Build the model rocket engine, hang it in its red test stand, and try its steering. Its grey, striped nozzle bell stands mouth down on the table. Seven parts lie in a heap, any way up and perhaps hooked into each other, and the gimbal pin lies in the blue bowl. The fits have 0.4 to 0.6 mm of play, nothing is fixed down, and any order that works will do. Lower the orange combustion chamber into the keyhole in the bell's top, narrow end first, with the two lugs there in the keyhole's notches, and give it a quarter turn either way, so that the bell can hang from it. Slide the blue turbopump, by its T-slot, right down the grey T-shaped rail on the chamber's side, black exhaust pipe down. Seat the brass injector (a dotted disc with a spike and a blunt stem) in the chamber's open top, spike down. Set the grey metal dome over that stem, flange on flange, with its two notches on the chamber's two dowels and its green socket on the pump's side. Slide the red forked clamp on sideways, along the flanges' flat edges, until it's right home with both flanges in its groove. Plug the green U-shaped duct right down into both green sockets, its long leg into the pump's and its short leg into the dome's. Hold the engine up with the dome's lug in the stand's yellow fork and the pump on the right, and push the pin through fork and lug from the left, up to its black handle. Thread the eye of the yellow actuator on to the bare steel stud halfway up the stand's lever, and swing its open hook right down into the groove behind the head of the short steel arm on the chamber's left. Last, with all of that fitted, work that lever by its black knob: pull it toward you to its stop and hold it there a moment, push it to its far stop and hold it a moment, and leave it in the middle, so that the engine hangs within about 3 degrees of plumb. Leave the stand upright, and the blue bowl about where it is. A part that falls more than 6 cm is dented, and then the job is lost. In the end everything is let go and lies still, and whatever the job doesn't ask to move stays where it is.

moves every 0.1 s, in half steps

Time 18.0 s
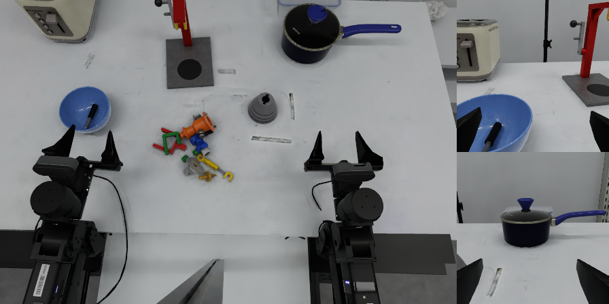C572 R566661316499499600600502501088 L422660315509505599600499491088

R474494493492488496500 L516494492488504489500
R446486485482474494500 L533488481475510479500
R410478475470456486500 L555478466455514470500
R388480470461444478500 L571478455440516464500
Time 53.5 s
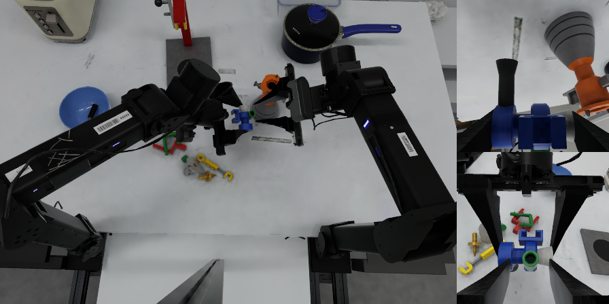C572 R515648321412548501490481598037 L510654320568571521490481598058

R486508501
R486508501
R486508501
R484508503
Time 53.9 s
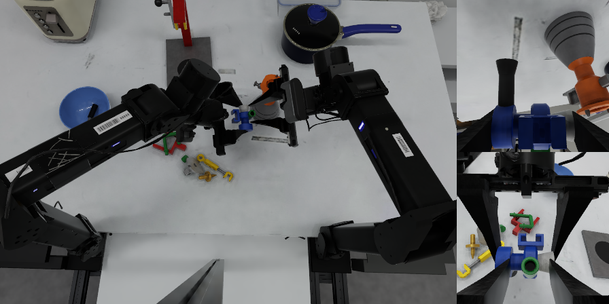C572 R513649321412548500490481598037 L510654320568571520490481598058

R488508502
R493504501
R494502499 L503498500
R497502500498500501464
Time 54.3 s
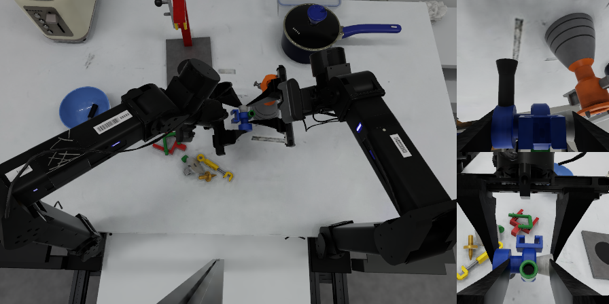C572 R512649321412548501490480598029 L510654320568571520490481598058

R499502498498500501464
R499502498498500501479
R497502500498500501485
R497500500500500500485
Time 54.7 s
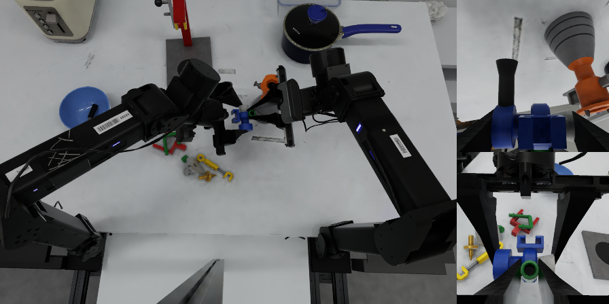C572 R512650321412548501490480598016 L510654320568571520490481598058

R499500498500500500485
hold
hold
hold
hold
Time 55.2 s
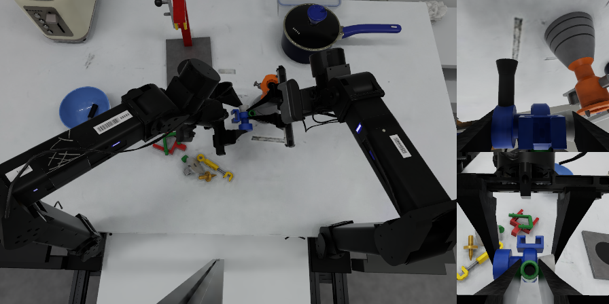C572 R512650321412548501490480598016 L510654320568571520490481598058

L500498500500500500518
L500498500502500499518
L500500500500500500515
hold
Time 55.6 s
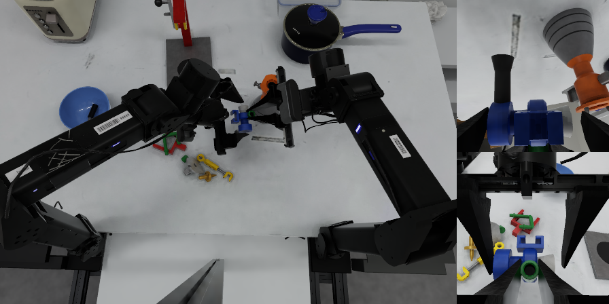C572 R511650321412548501490481598016 L510654320568570521490480598074

L497504497
hold
hold
hold
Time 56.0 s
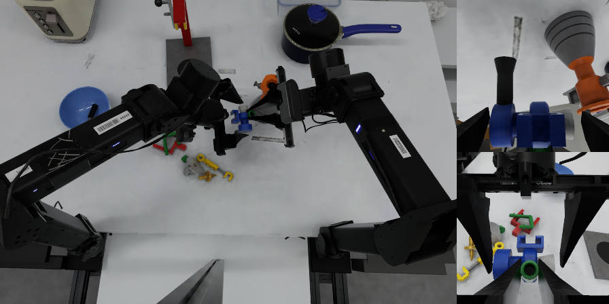C572 R511650321412548501490481598016 L510654320568571520490481598074

hold
L485484497
L470470491
R520484512495512494490 L463460489
R539470522490524488490 L466464489
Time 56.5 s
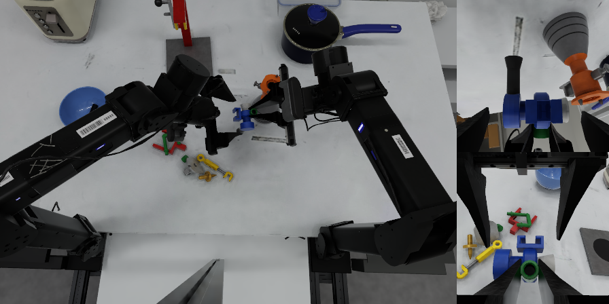C572 R514648322413550504494482598016 L505649319568571521489481598074

R573466539482544481490 L479482494
R594472549473558476490 L490494498
R603498553470564476490
R597522550470562478490
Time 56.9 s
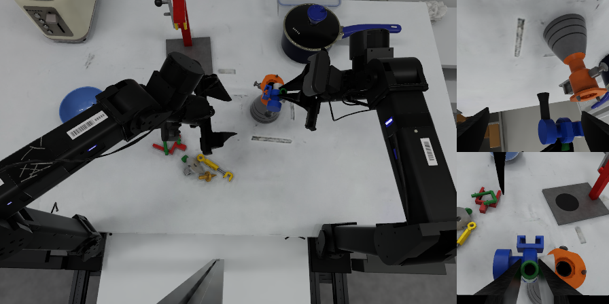C572 R531643332427563525527493596016 L503648318567571521490481598074

R578540539476548483490
R557542531483536488490
R528546518491520495490
R513548513496510498490
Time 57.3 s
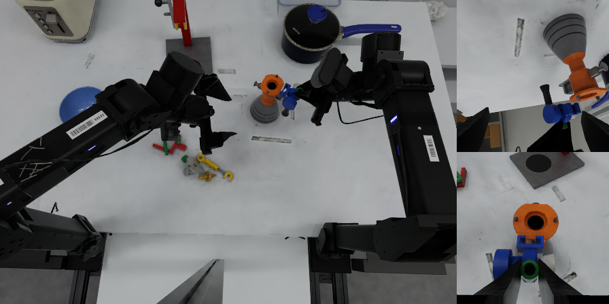C572 R540652336437571532545500589016 L503647318568571520490481598074

R504528507
R501508507
R499498506
hold
